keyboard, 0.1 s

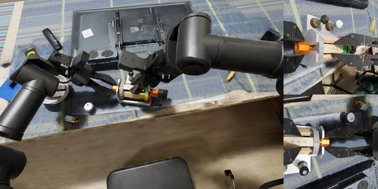R -33 590 283, -42 90 10, 12 -5 99, 22. L -131 628 297, 73 67 -8, -11 0 -99, 29. Camera 691, 0 92 39, 100 0 0

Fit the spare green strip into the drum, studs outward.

R> d1 f2 j1 x22 L> x29
